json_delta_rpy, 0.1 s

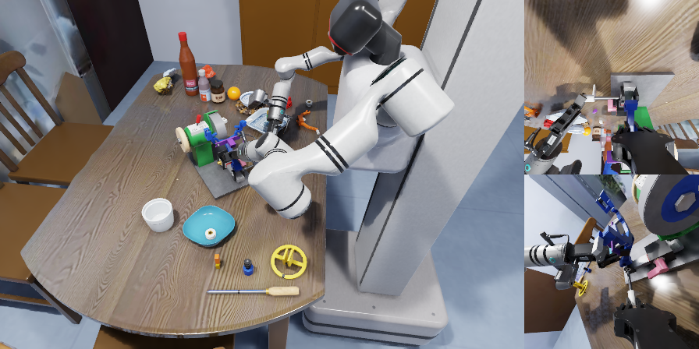R 273 -90 51, 11 80 -59, 44 -57 -69, 16. L 376 -44 104, 48 -61 -63, 78 62 0, 14. Camera 158 725 807, 11 -70 -71, -99 -15 -1

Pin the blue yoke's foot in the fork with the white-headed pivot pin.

{"right": {"grip": 0.00}, "left": {"position": {"x": -0.5, "y": 0.3, "z": -2.4}, "rotation": {"roll": 0.0, "pitch": 0.2, "yaw": 0.1}, "grip": 0.00}}
